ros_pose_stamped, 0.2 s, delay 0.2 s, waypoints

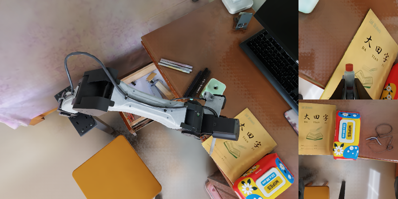R 275 -350 331, 52 0 -86, 2 -100 1, 98. L 392 -75 108, 56 -22 -80, 47 -71 53, 10. Camera 137 -5 786, 16 21 -96, 79 -61 0
right_pose: {position: {x: 0.2753, y: -0.3502, z: 0.3312}, orientation: {x: 0.963, y: 0.011, z: 0.268, w: 0.003}}
right_gripper: {position: 0.0981}
left_pose: {position: {x: 0.3915, y: -0.0754, z: 0.1084}, orientation: {x: 0.893, y: 0.318, z: 0.238, w: 0.211}}
left_gripper: {position: 0.0103}

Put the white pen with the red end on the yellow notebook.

right_pose: {position: {x: 0.2754, y: -0.3502, z: 0.3314}, orientation: {x: 0.963, y: 0.011, z: 0.268, w: 0.003}}
right_gripper: {position: 0.0982}
left_pose: {position: {x: 0.4175, y: -0.1283, z: 0.0945}, orientation: {x: 0.908, y: 0.251, z: 0.221, w: 0.253}}
left_gripper: {position: 0.0000}
